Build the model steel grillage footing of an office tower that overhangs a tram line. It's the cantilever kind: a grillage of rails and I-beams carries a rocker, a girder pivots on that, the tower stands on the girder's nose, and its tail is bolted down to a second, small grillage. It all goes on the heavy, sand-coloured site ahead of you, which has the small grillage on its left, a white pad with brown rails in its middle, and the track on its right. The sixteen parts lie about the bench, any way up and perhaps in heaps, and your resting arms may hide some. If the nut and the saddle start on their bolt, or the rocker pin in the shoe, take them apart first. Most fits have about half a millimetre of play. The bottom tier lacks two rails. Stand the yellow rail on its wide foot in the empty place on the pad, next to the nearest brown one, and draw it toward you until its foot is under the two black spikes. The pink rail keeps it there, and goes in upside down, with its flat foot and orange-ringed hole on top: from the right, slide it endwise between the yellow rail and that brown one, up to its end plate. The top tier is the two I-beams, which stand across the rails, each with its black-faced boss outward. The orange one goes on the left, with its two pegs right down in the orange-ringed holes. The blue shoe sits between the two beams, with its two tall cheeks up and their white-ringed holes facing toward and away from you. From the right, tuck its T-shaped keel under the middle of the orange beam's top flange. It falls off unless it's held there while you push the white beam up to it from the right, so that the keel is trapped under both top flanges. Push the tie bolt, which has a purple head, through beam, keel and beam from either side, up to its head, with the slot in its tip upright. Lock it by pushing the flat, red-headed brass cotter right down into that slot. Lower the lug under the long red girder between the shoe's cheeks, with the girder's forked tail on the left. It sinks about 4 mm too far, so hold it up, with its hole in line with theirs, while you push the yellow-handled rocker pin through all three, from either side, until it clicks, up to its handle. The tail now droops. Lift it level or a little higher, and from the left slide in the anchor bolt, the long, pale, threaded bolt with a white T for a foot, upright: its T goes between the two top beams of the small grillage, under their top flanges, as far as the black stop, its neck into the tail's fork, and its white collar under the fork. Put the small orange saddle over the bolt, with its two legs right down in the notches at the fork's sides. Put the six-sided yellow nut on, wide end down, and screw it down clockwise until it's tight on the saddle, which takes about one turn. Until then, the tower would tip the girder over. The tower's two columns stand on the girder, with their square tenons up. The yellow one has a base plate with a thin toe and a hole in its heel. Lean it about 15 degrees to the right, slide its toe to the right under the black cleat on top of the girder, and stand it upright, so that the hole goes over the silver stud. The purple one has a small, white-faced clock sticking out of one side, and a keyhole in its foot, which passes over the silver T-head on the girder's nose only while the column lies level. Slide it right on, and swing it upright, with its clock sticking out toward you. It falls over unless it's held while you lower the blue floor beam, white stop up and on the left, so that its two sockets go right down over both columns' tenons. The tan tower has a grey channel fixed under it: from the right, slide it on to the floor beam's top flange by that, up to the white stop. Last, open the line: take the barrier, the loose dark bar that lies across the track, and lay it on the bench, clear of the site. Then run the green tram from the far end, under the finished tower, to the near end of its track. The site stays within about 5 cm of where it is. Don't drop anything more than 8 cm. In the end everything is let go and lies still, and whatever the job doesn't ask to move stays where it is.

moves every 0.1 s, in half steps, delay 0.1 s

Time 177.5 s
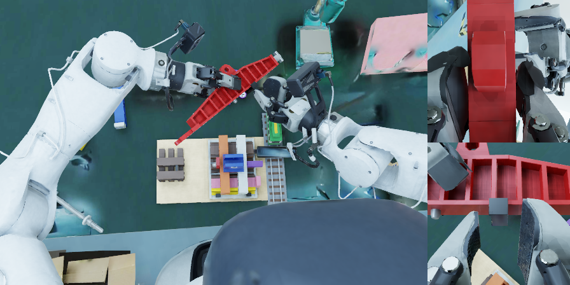C575 R522677329427524564568528567027e631626257 L511678331592538495538407501028e416646264

R516496482
R509498489
R507500489
R509498487
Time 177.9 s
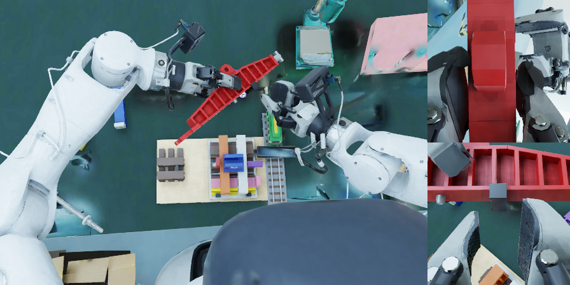C575 R524676327427524564568528567027e634626254 L511678331592538495538407501028e416646264

R511498487
R509498487
R509498487
R507500491
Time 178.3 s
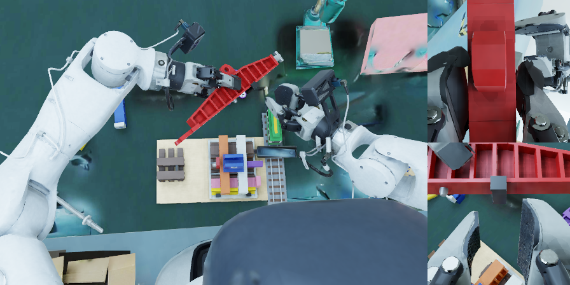C575 R527676325427524564568528567027e636626251 L511678331592538495538407501028e416646264

R503500494
R500502496
R500502496
R500502496
hold
R498502496
R498502496
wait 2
R504504502513490493534 L502500500485496494490
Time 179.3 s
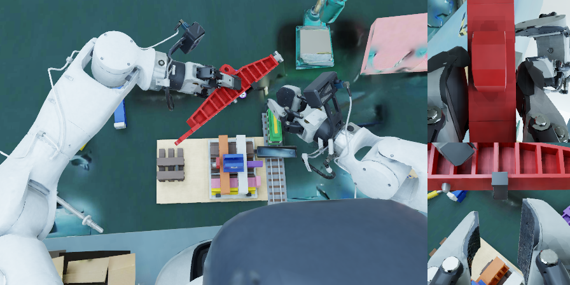C575 R527676324427524564568529567027e637626250 L511678331592538495538407501028e417647264

R507508507523482488534 L502498500469494491490
R514512516526484487521 L500502498465494490490
R512510515528482487500 L498500500467494488490
R513508513527480489500 L498500500465494490490
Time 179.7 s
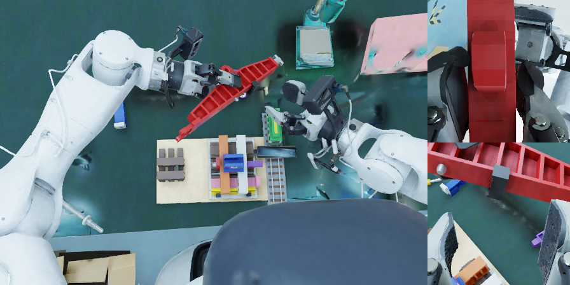C575 R528677325420519556559508581060e636626250 L511678331596528491530408524028e419649264

R514510516525482489500 L500500500465494490490
R514512516526482487500 L500498498467494488490
R513510513528482487500 L500500498465494490490
R513510513528482487500 L500500500465496490490
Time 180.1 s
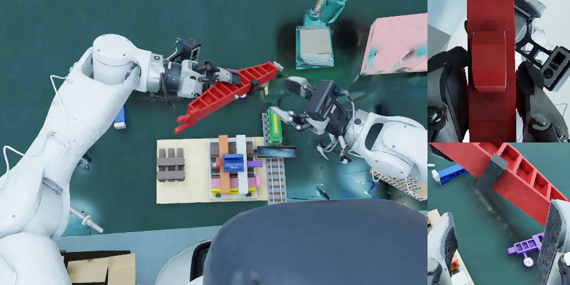C575 R530678327414516549548489587060e635625252 L511677331598519490522414546028e421651264

R511512513526480487500e493508511 L500500500467496488490
R511512513525480489500e493510511 L500500500465494488490
R512508515527482489500 L500500498465494490490
R511508513526482487500 L500500498465494490490
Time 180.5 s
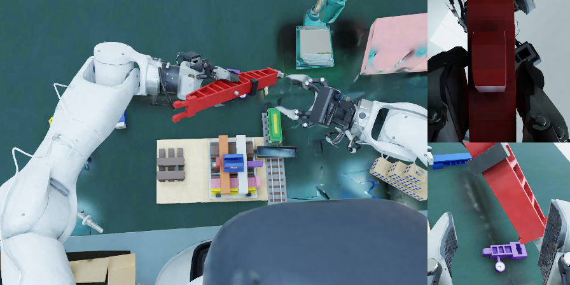C575 R532681329409516537530464589060e633626255 L511677331599508490512429570028e423654263

R511508513525482489500 L500498498465494488490
R511508513527480489500 L500502498481498494490
R509512513526480487500
R497512514517488492500
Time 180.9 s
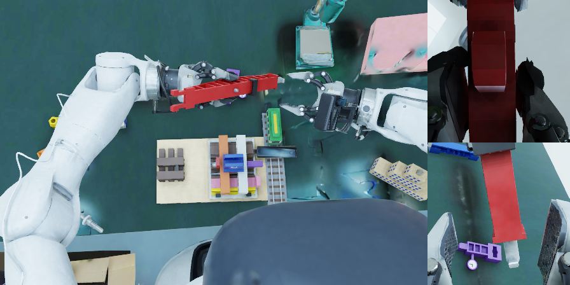C575 R534682331406517528515447584060e631626258 L511677331600502492507440580028e423657262

R487510511508496497500
R485506505504496498500
R487502507504496498500
R487502507
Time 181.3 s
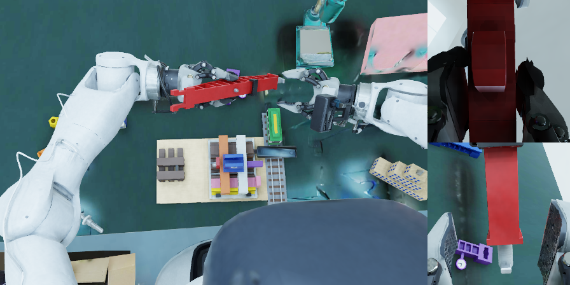C575 R532683333405519524509442581060e628626262 L511677331600502492507440580028e423657262

R487502507504498498500
R489502507
R491500507504498498500
R496500504
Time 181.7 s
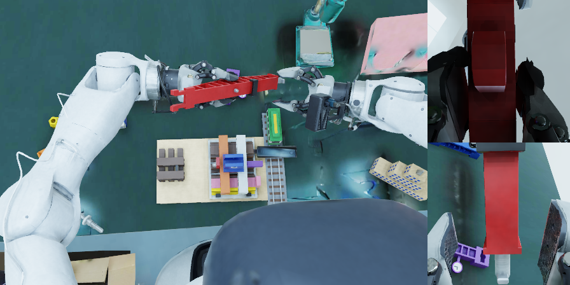C575 R529684334405520523507440580060e626626264 L511677330600502492508440580028e423657262

Re502508498
hold
hold
hold
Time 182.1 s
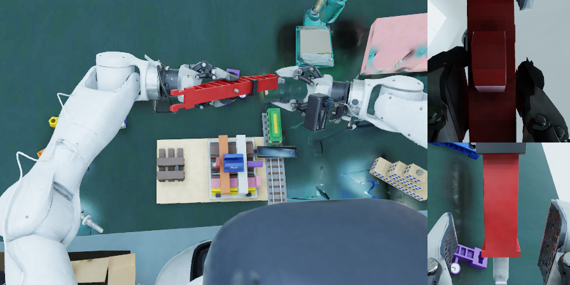C575 R529684334405519523507439579060e626627264 L511677330600502492508440580028e423657262

hold
R481504508500502500495
R463508510500502500495
R467506505
R473504505
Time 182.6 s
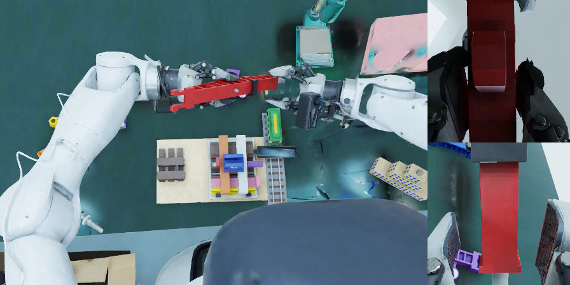C575 R524685335405519523507439579056e623628267 L511677330600502492508440580028e423657262

R475504509
R471502505
R477504506
R485502505
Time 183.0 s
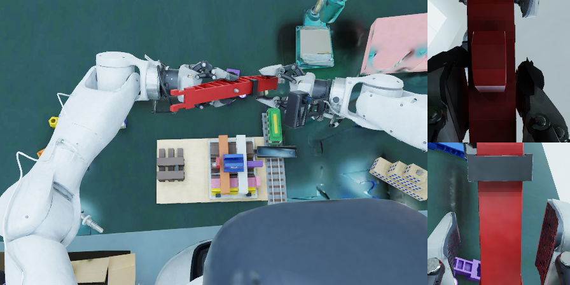C575 R520686336405520524507439579056e621628269 L511677330600502492508440580028e423657262

R489502505
R487500505
R485500505
R488500503
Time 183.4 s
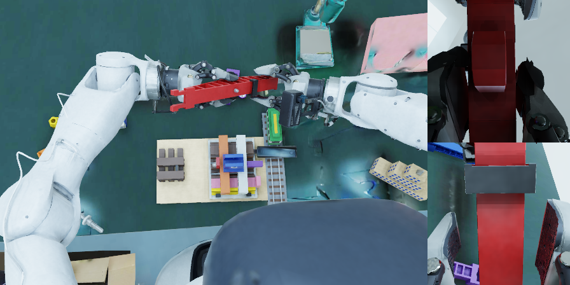C575 R517687337405520524507439579056e619629270 L511677330600502492508440580028e423657262

R490500503
R490500503
R494500503e500510500
Re502510498
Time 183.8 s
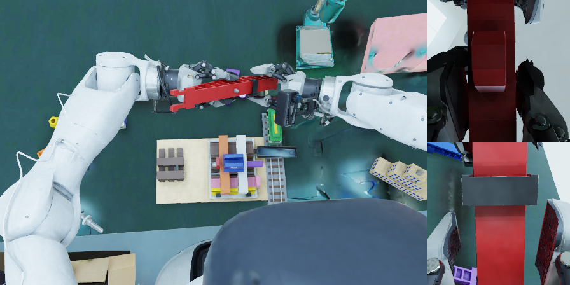C575 R516687337405520524507439579056e618629271 L511677330600502492508440580028e423657262

R500500502500500502460
R500500500500500500460
R498500498500500500460
R498498500500500500473
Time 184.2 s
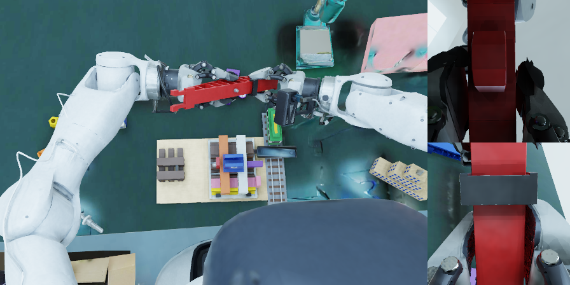C575 R516687337405519524508439579028e618630271 L511677330600502492508440580028e423657262

R498498500500500500473
R498498500500500500473
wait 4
L500500500500500500514
L500500500500500500514
L500500500500500500512
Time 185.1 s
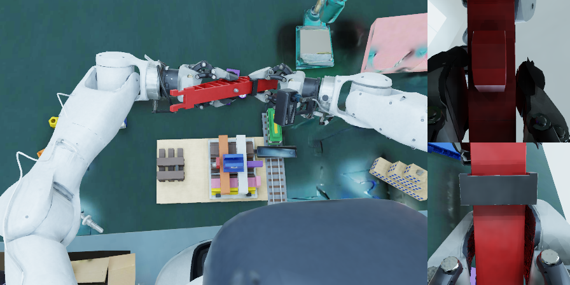C575 R516687337405520524507439579028e618630271 L511677331600502492508440580039e423657262

hold
hold
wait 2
L482500500
L466498502
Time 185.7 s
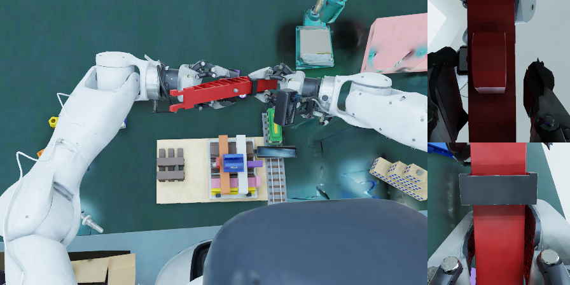C575 R516687337405519524508439579028e618630271 L511676330600501491508440580041e423656262

L459502506
L477504504
L481504504
L480504502
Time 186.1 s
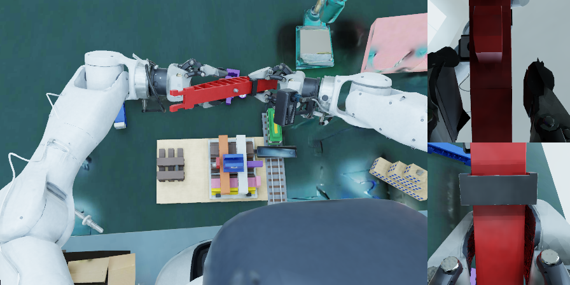C575 R516687337405519524508439579028e618630271 L506676331600501491508440580041e421655262

L477504504
L482504502
L484504502
L484504502
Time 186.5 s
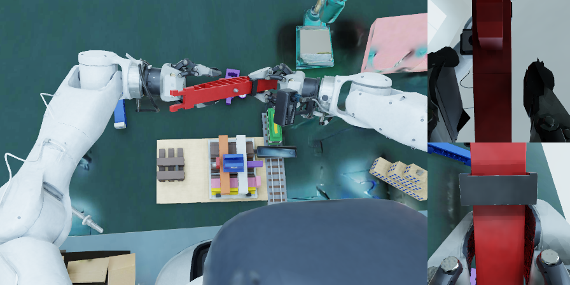C575 R516687337405519524508439579028e618630271 L502676331600501491508440580041e420655262

L483502504
L485502505
L492504503
L496504502
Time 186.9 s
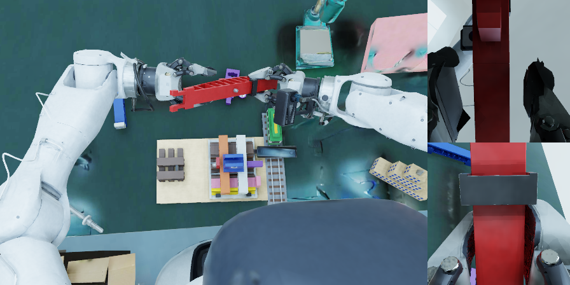C575 R516687337405519524508439579028e618630271 L500676331600501491508440580041e420654262

L496504500
L496504500
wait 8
L499498514511502509500
L499496526520504520500
